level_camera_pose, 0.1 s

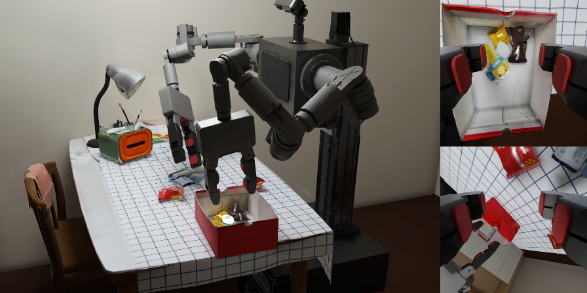R -120 721 1814, 21 78 -59, 43 47 77, 106. L 41 733 1560, 10 97 22, 95 -16 26, 106. Camera 851, 0 34 94, 100 0 0
R470680704521578441543547577106 L510683640510597522595484526106

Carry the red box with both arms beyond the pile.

R475682699521577440556541572106 L513675631503598520596491528106
